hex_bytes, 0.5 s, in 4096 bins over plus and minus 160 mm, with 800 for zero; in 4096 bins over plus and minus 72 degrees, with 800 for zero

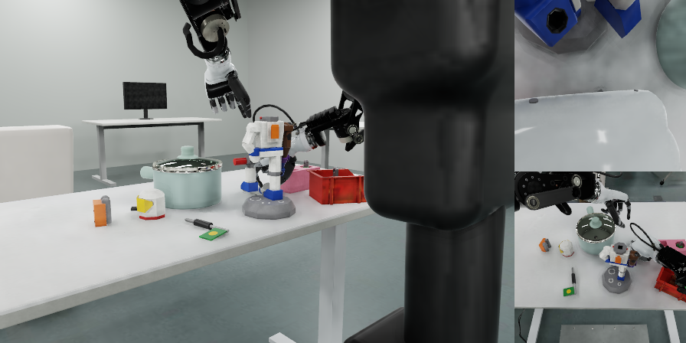R 27 228 1019, -31 93 -20, -92 -24 31, 26, tips -67 133 179, -67 174 195, -65 125 142, -84 131 131, -103 137 119. L -24 39 981, 65 74 15, -28 5 96, 38, tips 38 110 195, 41 180 210, 45 124 155, 66 127 146, 87 134 139. Camera 254, 0 18 98, 100 0 0

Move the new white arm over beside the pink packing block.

8188147F77FB8087EF72C7F87C381C81686F7FF8008008008008008008008008007B960767B78F6607DA83D7FF7F38017FE80F800800800800800800800800800800
